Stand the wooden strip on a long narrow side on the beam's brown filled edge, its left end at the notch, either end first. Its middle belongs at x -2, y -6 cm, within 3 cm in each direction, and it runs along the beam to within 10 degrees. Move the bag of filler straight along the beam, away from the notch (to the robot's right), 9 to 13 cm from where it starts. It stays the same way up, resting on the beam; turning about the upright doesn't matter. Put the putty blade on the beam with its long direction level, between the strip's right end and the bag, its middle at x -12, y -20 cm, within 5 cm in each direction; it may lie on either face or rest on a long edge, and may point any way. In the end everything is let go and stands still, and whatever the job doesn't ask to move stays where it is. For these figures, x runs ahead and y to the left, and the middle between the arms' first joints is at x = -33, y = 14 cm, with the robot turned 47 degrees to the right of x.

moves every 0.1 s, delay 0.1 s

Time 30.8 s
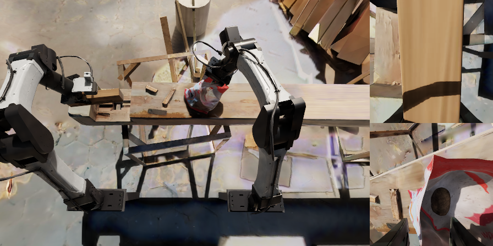C571 R528679353461591512583541463039 L412680331534594504510500400031

R491506507499501503500 L498504499
R494506506499501502500 L498503499
R494506507499502502500 L498503499
R494504507499502502500 L498503499
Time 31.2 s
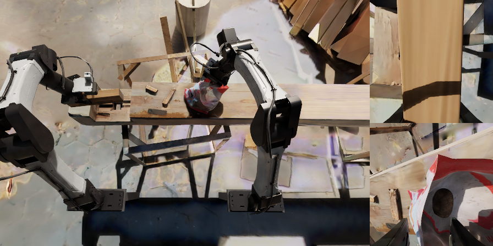C571 R526681353460591510583541463039 L412680331534594504510500400031

R493504508499502503500 L498503499
R493505508499501503500 L498503499
R493507507499501502500 L498502499
R495505506
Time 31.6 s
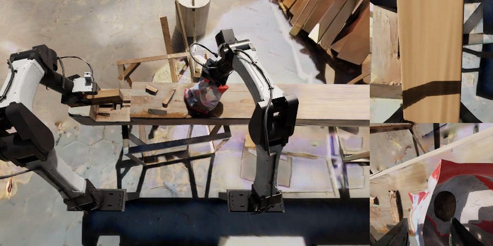C571 R525683354459591509583542463039 L411681331534594502510499401031

R496502505
R497499506
R498498506
R498499505
R498499505
R498499505
R498499505
R498499505
R498499505
